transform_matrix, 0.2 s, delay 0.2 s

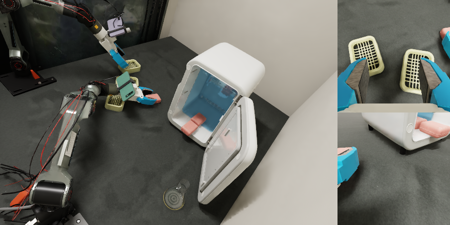R 546 18 34, 94 -17 -31, -18 -98 0, 54. L 465 244 121, 65 -13 -74, -20 -98 0, 86. Camera 14 -653 786, 52 50 -69, 83 -50 27
right matrix: 0.303 -0.175 0.937 0.546 -0.058 -0.984 -0.166 0.018 0.951 -0.004 -0.308 0.034; gripper: 0.054
left matrix: 0.729 -0.199 0.655 0.465 -0.148 -0.980 -0.133 0.244 0.668 0.000 -0.744 0.121; gripper: 0.086

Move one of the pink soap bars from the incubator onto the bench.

right matrix: 0.303 -0.162 0.939 0.548 -0.054 -0.987 -0.153 0.020 0.952 -0.004 -0.307 0.035; gripper: 0.041
left matrix: 0.728 -0.199 0.656 0.465 -0.148 -0.980 -0.133 0.244 0.670 0.000 -0.743 0.121; gripper: 0.085
